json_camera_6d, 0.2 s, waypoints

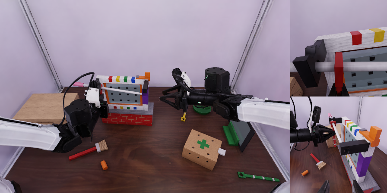R 73 -3 622, -92 -5 39, 33 -61 72, 33. L -183 0 693, 11 -61 79, 99 16 -1, 7. Camera 663, -1 -77 -64
{"right": {"position": [0.073, -0.003, 0.622], "rotation": [-0.200, -0.791, -0.578, 0.334, -0.610, 0.719], "gripper": 0.033}, "left": {"position": [-0.183, 0.000, 0.693], "rotation": [0.122, -0.778, -0.616, 0.987, 0.162, -0.009], "gripper": 0.007}}

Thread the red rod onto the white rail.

{"right": {"position": [0.073, -0.003, 0.621], "rotation": [-0.199, -0.791, -0.579, 0.333, -0.610, 0.719], "gripper": 0.034}, "left": {"position": [-0.191, 0.004, 0.697], "rotation": [0.147, -0.780, -0.608, 0.984, 0.178, 0.010], "gripper": 0.005}}
